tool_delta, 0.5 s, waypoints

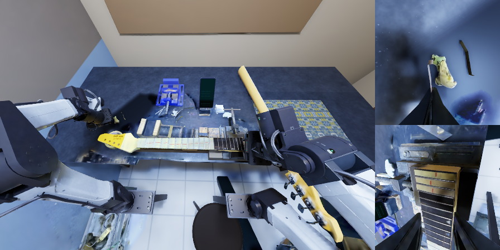R 209 428 154, -2 91 42, -3 42 -91, 37. L -418 520 328, -11 91 41, 93 -5 35, 0. Camera 570, -2 87 50, 100 2 0

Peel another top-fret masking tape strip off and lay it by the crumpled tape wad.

R510510520500503500501 L497485520511489482499
